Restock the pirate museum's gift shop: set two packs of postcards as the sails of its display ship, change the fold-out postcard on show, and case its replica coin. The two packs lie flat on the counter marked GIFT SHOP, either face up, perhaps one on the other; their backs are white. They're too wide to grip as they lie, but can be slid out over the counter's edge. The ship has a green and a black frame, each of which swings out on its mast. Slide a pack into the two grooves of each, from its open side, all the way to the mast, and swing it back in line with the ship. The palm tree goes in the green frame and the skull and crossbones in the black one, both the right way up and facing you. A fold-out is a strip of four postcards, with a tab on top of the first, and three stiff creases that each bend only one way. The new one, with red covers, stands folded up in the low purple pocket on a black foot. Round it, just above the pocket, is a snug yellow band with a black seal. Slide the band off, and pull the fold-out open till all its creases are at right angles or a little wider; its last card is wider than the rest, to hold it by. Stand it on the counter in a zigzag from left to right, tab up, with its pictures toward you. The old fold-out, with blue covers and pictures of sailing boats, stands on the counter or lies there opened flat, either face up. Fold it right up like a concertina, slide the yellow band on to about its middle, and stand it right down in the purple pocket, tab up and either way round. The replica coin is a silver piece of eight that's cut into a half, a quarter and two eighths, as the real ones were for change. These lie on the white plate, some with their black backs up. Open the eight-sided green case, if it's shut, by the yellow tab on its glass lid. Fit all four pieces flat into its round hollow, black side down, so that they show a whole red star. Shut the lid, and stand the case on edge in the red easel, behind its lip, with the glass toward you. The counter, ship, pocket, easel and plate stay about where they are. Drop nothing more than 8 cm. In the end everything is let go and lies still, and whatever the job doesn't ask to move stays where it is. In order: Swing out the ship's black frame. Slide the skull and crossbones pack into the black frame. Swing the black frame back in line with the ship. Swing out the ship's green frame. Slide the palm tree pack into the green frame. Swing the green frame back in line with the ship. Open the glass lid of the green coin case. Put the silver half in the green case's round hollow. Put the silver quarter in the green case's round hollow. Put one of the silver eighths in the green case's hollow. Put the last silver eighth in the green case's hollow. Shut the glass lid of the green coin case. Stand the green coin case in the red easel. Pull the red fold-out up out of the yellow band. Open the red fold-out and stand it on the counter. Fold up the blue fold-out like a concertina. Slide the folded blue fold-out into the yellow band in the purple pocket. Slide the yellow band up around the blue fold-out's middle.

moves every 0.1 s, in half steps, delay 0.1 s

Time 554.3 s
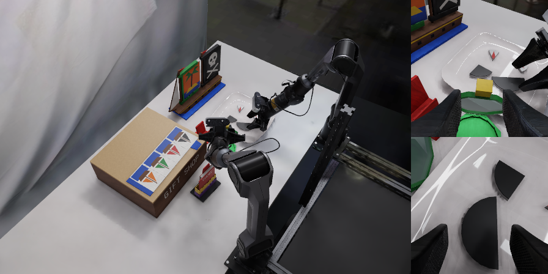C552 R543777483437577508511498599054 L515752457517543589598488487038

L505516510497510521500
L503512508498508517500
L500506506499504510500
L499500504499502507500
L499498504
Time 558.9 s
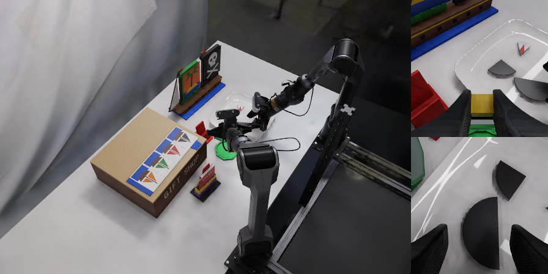C552 R543777483436577508511498599054 L516759467489556582599498514020

L503502511460500497490
L506504514460502497490
L509506514460504497490
L508508512459502495490
L506510508459500495490
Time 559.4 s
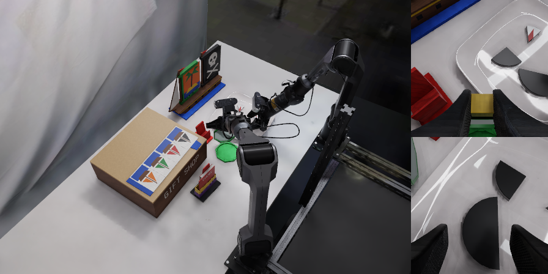C552 R543777483436577508511498599054 L516760471490575566599499517020

L504510504461496495490
L497510492469484496490
L486508482474472496490
L480508474481466497490
L477508472484466497490
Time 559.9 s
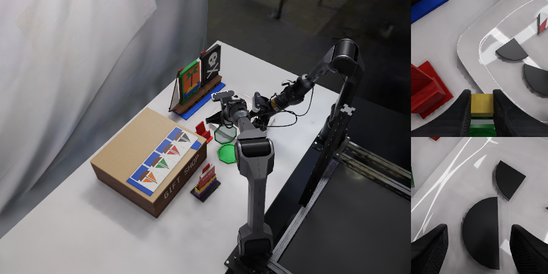C552 R543777483436577508511498599054 L514762474488586550596498526020

L480506474486472498490
L483506474487476499490
L483506474487478499490
L483508474487478499490
L484508473486478501490
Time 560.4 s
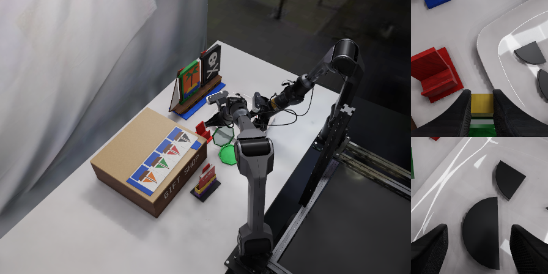C552 R543777483436577508511498599054 L511762471482588544590496543020

L487508475487484499490
L492506479489490501490
L495506482490496502490
L495506482490496502490
L496506483490498502490
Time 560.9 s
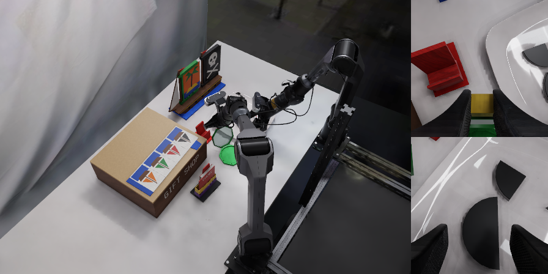C552 R543777483436577508511498599054 L509763470480589541587496550020

L496504483490498502490
L496504486492498503490
L498502490
L498500496
hold
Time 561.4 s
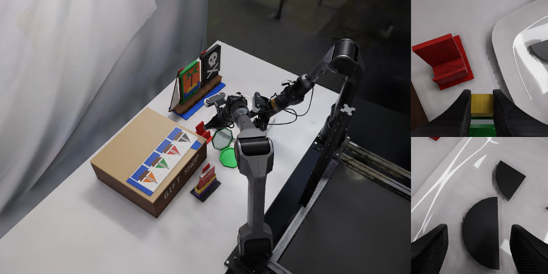C552 R543777483436577508511498599054 L509763468479590537586499552020

hold
hold
R492514503 L500498500500502500514
R482528505496500499500 L500498500500502500509
R479526505 L499498501501502501513
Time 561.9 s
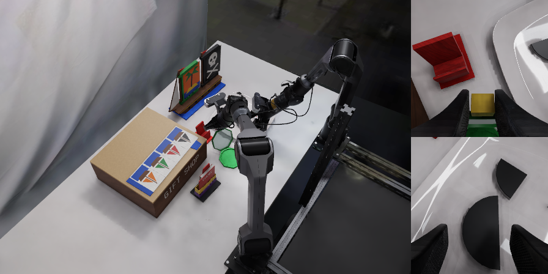C552 R542779483437577508510499599054 L509763468479591536586500551027

R479518505 L500498503503500500508
R485516505 L504482496503500500505
R489518506 L507466490
R492516506 L510452482
R493512505 L514444475
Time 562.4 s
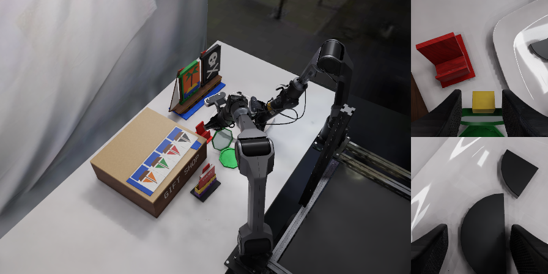C552 R540784483438578506510501599054 L509761467478590537586499552037

R493506505 L514442467
R496502504 L512446462
L511456467
R500502503501502499494 L509474478
R500502503501502499494 L509488487
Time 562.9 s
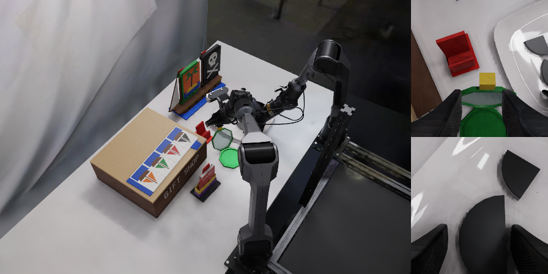C552 R539785484436577506510500599053 L510750462477590538586500552037

L508496494
L508498494
L507498495
L508498497
R501502501500500497481 L507498498
